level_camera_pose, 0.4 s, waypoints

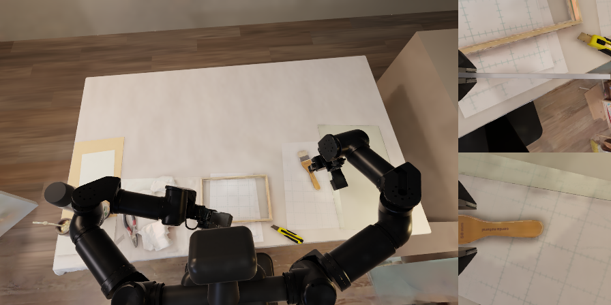R 371 1095 396, -1 100 7, -96 1 -28, 43. L -51 1122 146, 45 87 -18, -30 -5 -95, 6. Camera 1184, -1 92 40, 100 1 0
R593774349499600507404501472043 L487780286545587482470495405006

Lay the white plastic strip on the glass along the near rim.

R593774349499600507404501472044 L497780298512599499499499400000
